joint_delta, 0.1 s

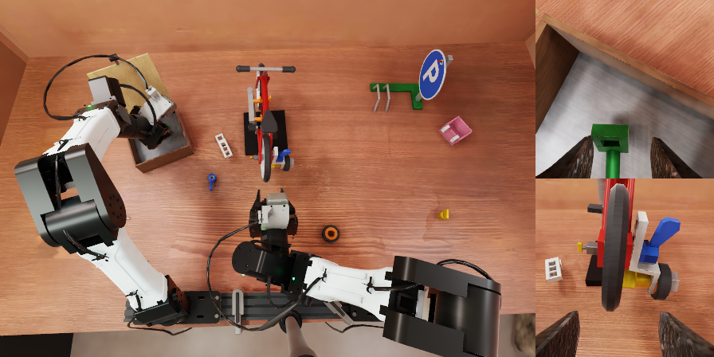R joints 74 98 35 24 65 37, 243 29 121, 97 6 -26, 5 -100 -3, 50. L joints 16 121 82 -33 22 56, 456 321 45, 39 -27 -88, -66 -75 -7, 37. Camera 60 23 786, 32 2 -95, -1 -100 -2

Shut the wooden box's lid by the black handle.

R500500500500500500501 L521417513462504441501
